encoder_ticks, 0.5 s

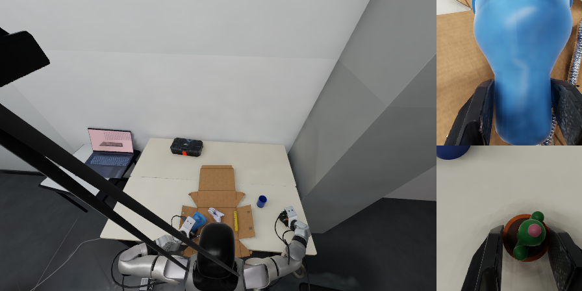R joints -37 -66 41 58 55 3 50, 320 -384 21, 65 26 -72, 36 -93 -2, 34. L joints -8 86 -37 -46 -76 19 28, 219 140 48, 61 -33 -72, -49 -87 -1, 45. Camera -79 -15 1034, 69 4 -72, 5 -100 0
1627,1293,2518,2713,2670,2085,2618,34,1960,3028,1628,1528,1182,2261,2367,45

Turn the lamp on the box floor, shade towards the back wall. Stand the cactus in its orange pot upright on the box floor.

1628,1291,2518,2707,2671,2084,2612,28,1960,3028,1628,1528,1182,2261,2367,39
